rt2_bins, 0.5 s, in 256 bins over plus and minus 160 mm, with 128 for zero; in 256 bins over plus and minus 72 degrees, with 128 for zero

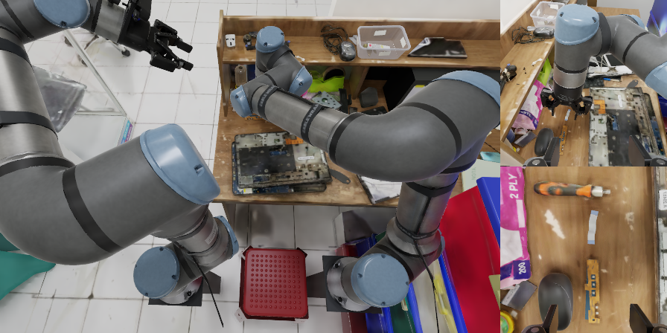R 619 7 125, 16 1 -99, -99 -3 -16, 67. L 517 218 412, 12 -78 -62, -99 -15 0, 66. Camera -44 33 908, 44 2 -90, 3 -100 -1

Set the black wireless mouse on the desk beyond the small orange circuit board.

0 128 128 128 128 128 128 61 128 128 128 128 128 128 64
